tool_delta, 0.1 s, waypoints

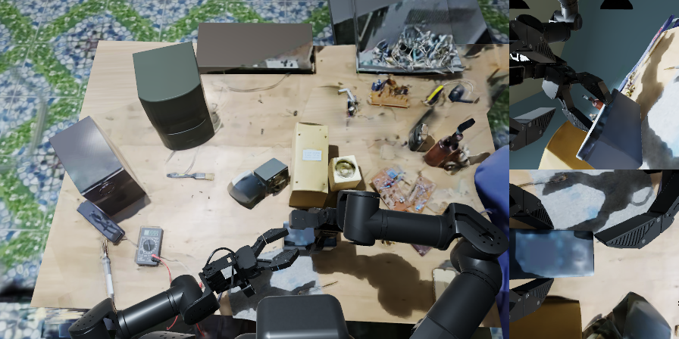R 152 1207 288, -23 97 1, 3 -1 100, 83. L 91 1097 242, 91 -9 42, -32 50 81, 77. Camera 1282, -2 92 40, 100 2 0

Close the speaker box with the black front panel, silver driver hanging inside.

R499499500500500500520 L500499500499500500501
